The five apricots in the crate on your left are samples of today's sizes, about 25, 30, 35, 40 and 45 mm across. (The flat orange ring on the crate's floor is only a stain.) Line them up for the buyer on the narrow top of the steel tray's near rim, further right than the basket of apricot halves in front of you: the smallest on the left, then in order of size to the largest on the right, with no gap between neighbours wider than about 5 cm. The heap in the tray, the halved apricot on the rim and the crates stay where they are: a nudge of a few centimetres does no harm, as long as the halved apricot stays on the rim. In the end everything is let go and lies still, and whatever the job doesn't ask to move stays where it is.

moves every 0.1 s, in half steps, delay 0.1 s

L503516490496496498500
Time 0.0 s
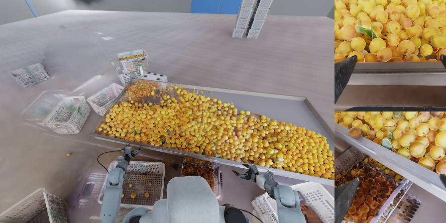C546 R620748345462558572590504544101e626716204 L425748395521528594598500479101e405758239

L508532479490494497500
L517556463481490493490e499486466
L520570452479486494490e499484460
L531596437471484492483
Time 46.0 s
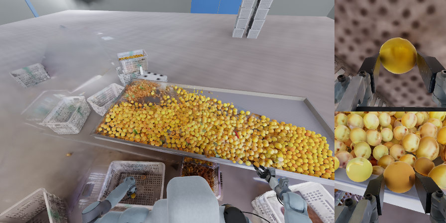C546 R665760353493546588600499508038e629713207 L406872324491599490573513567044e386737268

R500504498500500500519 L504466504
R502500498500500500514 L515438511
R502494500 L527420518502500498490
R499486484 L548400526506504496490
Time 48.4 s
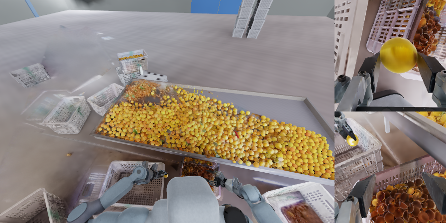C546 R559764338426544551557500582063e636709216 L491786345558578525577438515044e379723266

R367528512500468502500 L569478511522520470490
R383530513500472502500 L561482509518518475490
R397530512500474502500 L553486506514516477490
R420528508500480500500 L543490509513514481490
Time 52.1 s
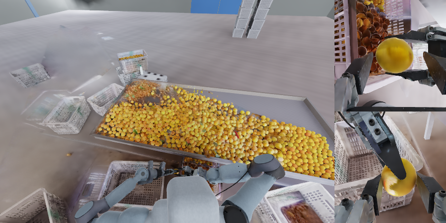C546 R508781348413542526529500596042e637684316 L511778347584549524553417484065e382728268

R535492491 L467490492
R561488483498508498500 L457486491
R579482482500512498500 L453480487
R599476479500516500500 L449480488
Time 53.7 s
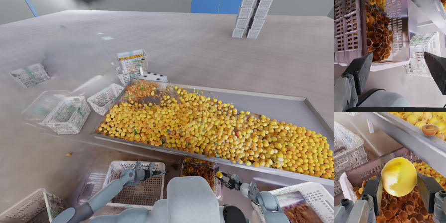C546 R590759334436543564571500570042e624706200 L492767342584549524553417483066e375701257

R634470492498528498500 L494506500
R632470494498528498500 L494506500
R634472496498528498500 L496504500
R634476498498528500500
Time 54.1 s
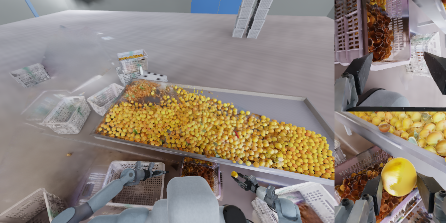C546 R615752333450545574583500556042e618705195 L491767342584549524554417484066e375700257

R634478500500528500500e502510504
R635482508500528498500e511512511
R634484516500528498500
R632492524500528500500
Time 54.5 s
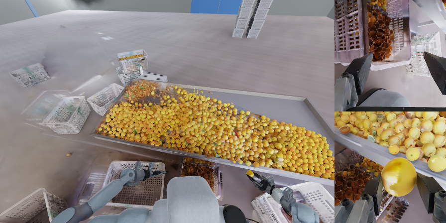C546 R642748333465546582592500539042e619706196 L491767342584550524554417484066e375700257

R633498530500528500500
R623508539500528500500
R614516546500526500500
R586526546498520500500
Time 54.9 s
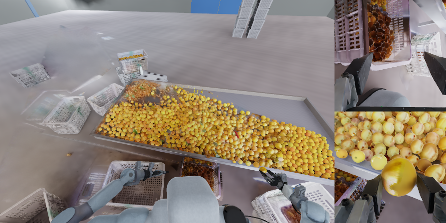C546 R667749340482546587598499520042e626707202 L491767342583550524554417484066e375700257

R568528545498516500500
R545524537500512502500
R532520530500508502500
R517520515
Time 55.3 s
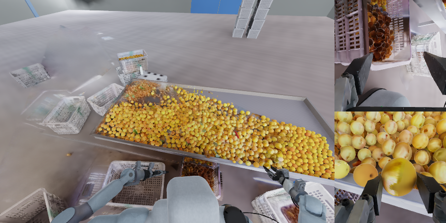C546 R679753348491547588599499510042e632710209 L491767342583550524554417484066e375700257

R506520506
R502522502
R502522502
R502520502
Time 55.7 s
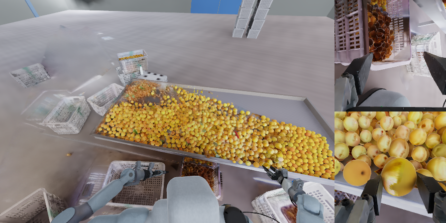C546 R680757349492547588600500509042e633711211 L491767342583550524554417484066e375700257

R502516502
R502512502
R502508502
R502504502
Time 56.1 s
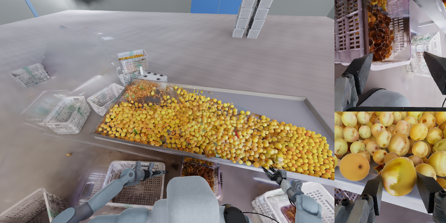C546 R680760349492547588600500509042e633711211 L491767342583550524554417484066e375700257

R502504502
R502504502
R502502502
hold
R500502500500500500520
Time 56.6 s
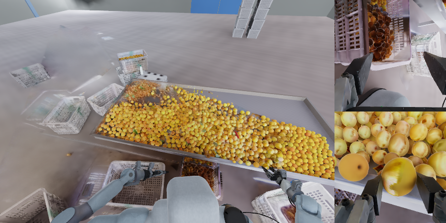C546 R680760349492546588600499509042e633712211 L491767342583550524554417484066e375700257

R500502500500500500520
R500500500500500500515
hold
R501490488
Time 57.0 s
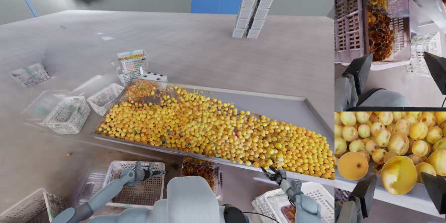C546 R680761349492547588600500509060e633711211 L491767342583550524554417484066e375700257

R502482476
R504470452
R505462439
R507452433
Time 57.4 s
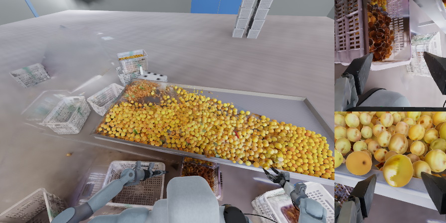C546 R681756343492547588600500509061e631710207 L491767342583550524554417484066e375700257

R505448433
R504452444
R503460456
R500472472
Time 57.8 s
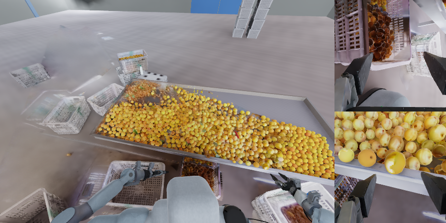C546 R683747331492547588600499509061e625706201 L491767342583550524554417484066e375700257

R500480480
R497490490
R500496494
hold
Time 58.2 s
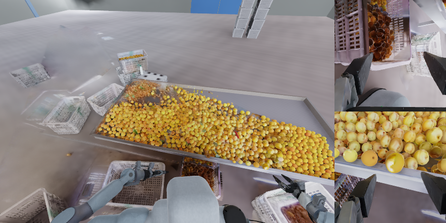C546 R683744328492547588600499509061e623705199 L491767342583550524554417484066e375700257

hold
hold
hold
hold
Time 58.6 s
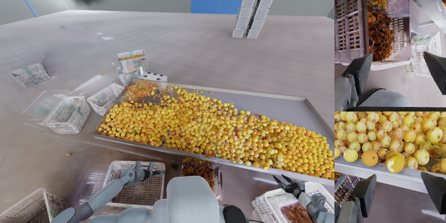C546 R683744327492547588600499509061e623705199 L491767342583550524554417484066e375700257

hold
hold
hold
hold
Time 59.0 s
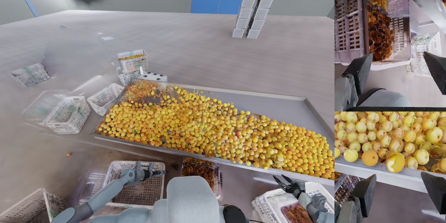C546 R683744327492547588600500509061e623705199 L491767342583550524554417484066e375700257

hold
hold
hold
hold
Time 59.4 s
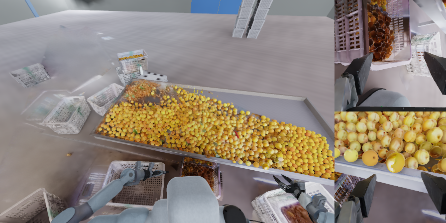C546 R683744327492547588600500509061e623705199 L491767342583550524554417484066e375700257

done
